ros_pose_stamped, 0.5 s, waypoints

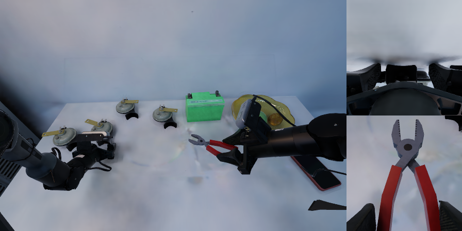R 254 -108 159, 34 63 -70, 87 -49 -2, 46. L 381 315 11, 82 -4 -57, 4 100 -1, 85. Camera 12 24 548, 70 1 -72, -2 -100 -4
right_pose: {position: {x: 0.2541, y: -0.1079, z: 0.1586}, orientation: {x: -0.795, y: -0.464, z: -0.332, w: 0.205}}
right_gripper: {position: 0.0465}
left_pose: {position: {x: 0.3806, y: 0.3150, z: 0.0109}, orientation: {x: 0.015, y: 0.887, z: -0.013, w: 0.461}}
left_gripper: {position: 0.0846}

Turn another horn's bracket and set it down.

right_pose: {position: {x: 0.2546, y: -0.1083, z: 0.1583}, orientation: {x: -0.796, y: -0.463, z: -0.333, w: 0.204}}
right_gripper: {position: 0.0442}
left_pose: {position: {x: 0.3870, y: 0.3120, z: 0.0158}, orientation: {x: 0.022, y: 0.880, z: -0.011, w: 0.474}}
left_gripper: {position: 0.0847}
